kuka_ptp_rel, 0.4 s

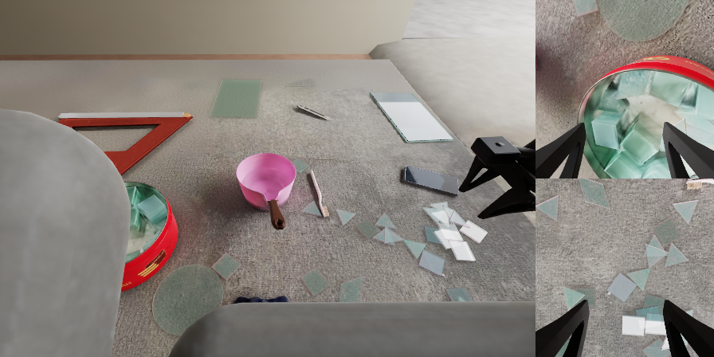R joints -57 99 -65 -113 21 -9 -65, 366 -321 233, -1 42 -91, 100 3 1, 59. L joints -38 102 -55 -109 -34 -46 -20, 351 356 175, 19 -36 -91, -60 69 -40, 61. Torso joints 667. Base. Camera 62 59 603, 70 -1 -72, -1 -100 0

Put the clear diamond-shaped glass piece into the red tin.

R: GRIP(60.2)
L: PTP_REL {A1 -2.08, A2 0.42, A3 -2.70, A4 -9.52, A5 -1.92, A6 6.00, A7 -4.67}
L: GRIP(62.3)
